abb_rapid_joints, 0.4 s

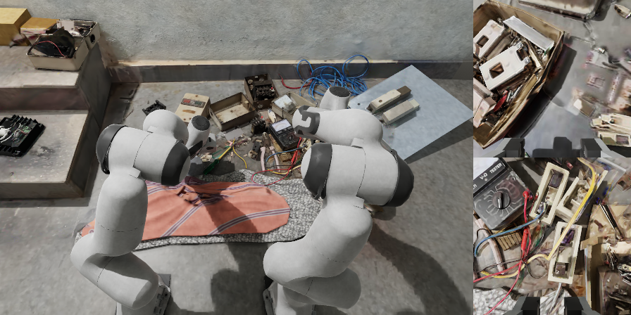R joints -21 11 8 -124 -2 135 43, 541 -387 208, 0 0 -100, -18 -98 0, 17. L joints -30 30 17 -124 21 159 0, 569 143 71, 19 23 -95, 19 -96 -20, 43. Camera -179 -43 1141, 56 -1 -83, 2 -100 3
T_ROB_R: MoveAbsJ [-20.9,11.0,7.6,-124.4,-1.7,135.0,43.2], vmax, fine, tool0;
T_ROB_R: g_MoveTo 17.1;
T_ROB_L: MoveAbsJ [-30.5,30.1,17.4,-124.3,21.3,158.9,0.1], vmax, fine, tool0;
T_ROB_L: g_MoveTo 42.8;

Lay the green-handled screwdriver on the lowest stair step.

T_ROB_R: g_MoveTo 18.6;
T_ROB_L: MoveAbsJ [-25.8,29.5,8.0,-123.1,20.8,156.6,18.2], vmax, fine, tool0;
T_ROB_L: g_MoveTo 44.2;
